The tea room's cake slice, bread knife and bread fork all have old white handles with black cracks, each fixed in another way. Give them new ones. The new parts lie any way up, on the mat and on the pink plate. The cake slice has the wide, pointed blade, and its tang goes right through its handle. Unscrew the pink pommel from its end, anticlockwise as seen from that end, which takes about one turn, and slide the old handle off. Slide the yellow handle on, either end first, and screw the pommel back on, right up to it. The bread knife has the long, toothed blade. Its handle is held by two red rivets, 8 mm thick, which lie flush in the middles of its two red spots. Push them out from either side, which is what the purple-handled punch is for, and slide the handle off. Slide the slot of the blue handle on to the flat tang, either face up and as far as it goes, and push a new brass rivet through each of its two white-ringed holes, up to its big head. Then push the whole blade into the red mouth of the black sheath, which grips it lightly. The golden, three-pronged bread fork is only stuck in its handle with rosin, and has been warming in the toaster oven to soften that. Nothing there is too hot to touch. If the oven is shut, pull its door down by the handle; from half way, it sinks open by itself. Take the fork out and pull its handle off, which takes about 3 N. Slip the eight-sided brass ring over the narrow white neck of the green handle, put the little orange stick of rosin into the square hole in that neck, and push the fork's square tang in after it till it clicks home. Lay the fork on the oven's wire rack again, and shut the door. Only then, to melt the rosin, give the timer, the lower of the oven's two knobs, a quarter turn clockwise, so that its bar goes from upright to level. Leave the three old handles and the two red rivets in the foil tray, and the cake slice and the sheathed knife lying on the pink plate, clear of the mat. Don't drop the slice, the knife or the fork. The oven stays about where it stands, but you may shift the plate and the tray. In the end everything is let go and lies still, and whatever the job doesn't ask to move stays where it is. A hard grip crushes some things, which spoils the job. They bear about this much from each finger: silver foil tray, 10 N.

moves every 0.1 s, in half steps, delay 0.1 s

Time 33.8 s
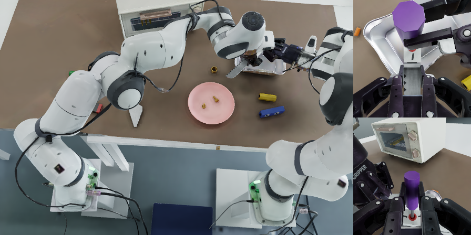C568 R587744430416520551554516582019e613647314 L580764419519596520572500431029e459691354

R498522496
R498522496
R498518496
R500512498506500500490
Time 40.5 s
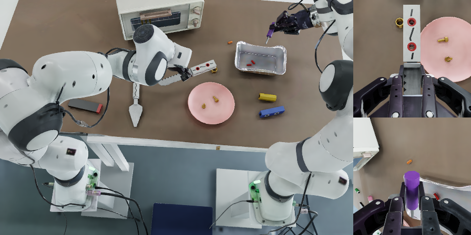C568 R605746450435571526570570486019e617652327 L516753397543589515536498407029e417645311

R520502527491508491490 L468482498508502497490
R518500525493508490490 L474482500508500499490
R516500523495506492490 L480482499508500499490
R516498521497504492490 L484482501506500500490
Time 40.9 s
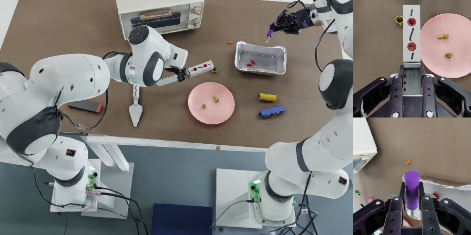C568 R606746450436572525571569483019e617652327 L514753396544589515535498406029e416645309

R516498521497504492490 L486484501
R516498521497504492490 L486484503
R512498521498504494490 L486484503
R507500516 L488486501
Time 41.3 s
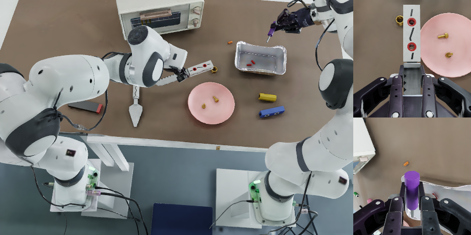C568 R608746452438574525572566481019e618652328 L513752396544588516535499406029e415645308

R505502508 L492488499
L496494498
hold
hold
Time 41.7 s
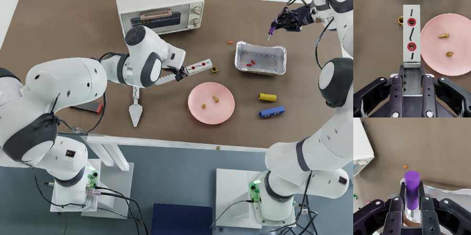C568 R608746453439575525573566481019e618653329 L512750396544588518535501406029e415645306

R500498496 L502504502
R500496496 L502504502
R500498496 L502504502
R500498496 L504504502
R500498496 L504504502
R500498496 L504504502
R500498496 L504504502
R500498496 L504502502
R508502505488510497490 L494502498
R515508515475520494490 L486500495500504498490
R520514525467528490490 L486500497
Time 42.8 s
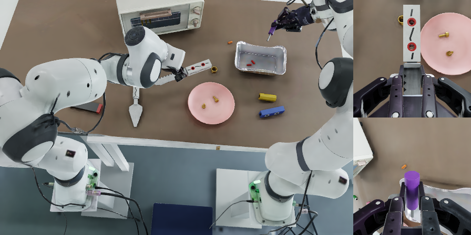C568 R609747453441577524573564474019e618653330 L512751396544588517535500406029e415645306

R519520535463530491490 L488498497
R515532537463532491490 L492496495
R515542535461532493490 L495494492
R512550531461532491490 L495494492
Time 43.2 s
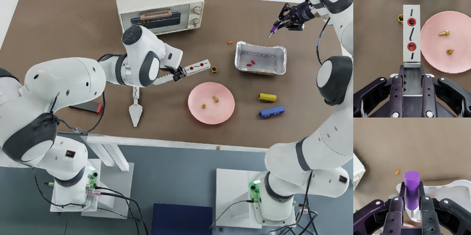C568 R612749456450585519570552451019e618655333 L511751396545588516534500406029e414645306

R512550527461534491490 L494494494
R512550525463534489490 L494494496
R510548523463536489490 L492494497
R510546523465536486490 L494494496
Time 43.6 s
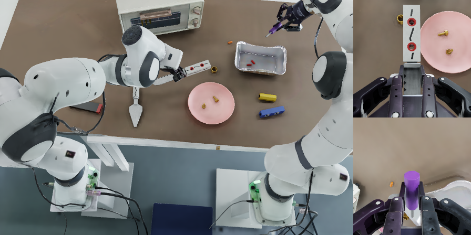C568 R614756458459591511561536430019e618659340 L511751396545588516534500406029e414645305

R512546523465536486490 L496496496
R512548523467538484490 L498498498
R512548523469538482490
R512552523471536482490
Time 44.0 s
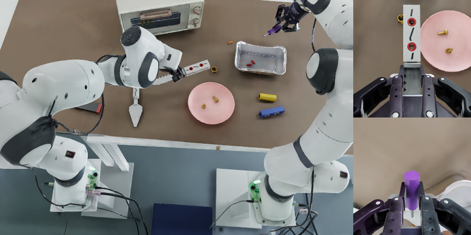C568 R616762460469595504547519414019e616663346 L510750395545588517534501406029e414645304

R512552521471536482490
R509558519475530486490
R509560517481524487490
R507550514487514491490
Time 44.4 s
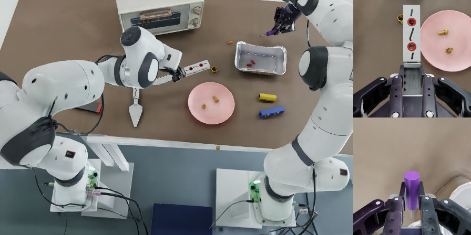C568 R617768462477597497532505406019e615668351 L510750395545588517534501406029e414645304

R507546510490508495490
R505538508494504496490
R504536506
R502534506
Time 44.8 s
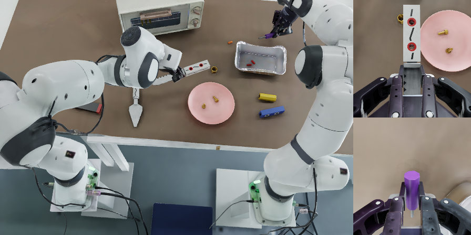C568 R618774463479598495529501404019e614671354 L510750395545588517534501406029e414645304

R501526508
R501526510
R501526510
R501530510
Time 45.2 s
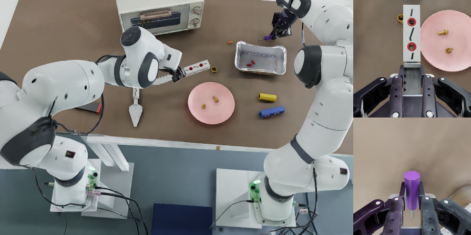C568 R618776463479598494529500404019e614672355 L510750395545588517534501406029e414645304

R501528510
R501526508
R501522508
R501518508
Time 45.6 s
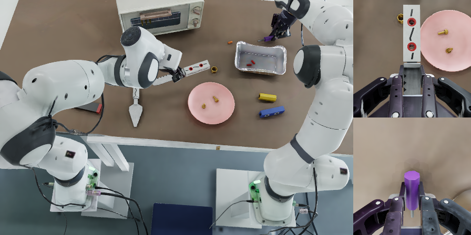C568 R618778463479598494528500404019e614673356 L510750395545588517534501406029e414645304

R501516508
R500514506
R500514506
R500512506500500500518 L502498502
R500508506500500500518
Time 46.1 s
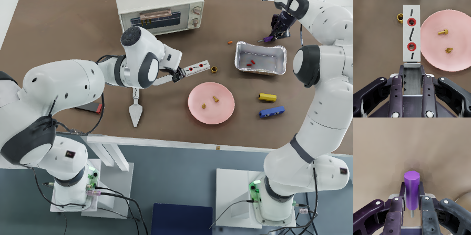C568 R618780463479598494528500404019e614674356 L510750395545588517534501406029e414645304

R500504506500500500518
R500500504500500500511
hold
hold
